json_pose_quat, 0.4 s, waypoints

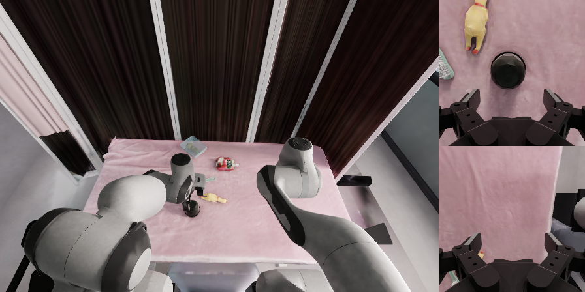R 324 -251 299, -3 -2 -100, -100 -3 4, 85. L 384 131 142, -1 0 -100, -100 -2 1, 85. Camera -80 11 1091, 65 -2 -76, 0 -100 3
{"right": {"position": [0.324, -0.251, 0.299], "rotation": [0.018, 0.719, -0.695, -0.006], "gripper": 0.085}, "left": {"position": [0.384, 0.131, 0.142], "rotation": [0.002, 0.712, -0.702, -0.002], "gripper": 0.085}}

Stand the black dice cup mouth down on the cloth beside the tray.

{"left": {"position": [0.391, 0.117, 0.112], "rotation": [0.001, 0.718, -0.696, -0.002]}}
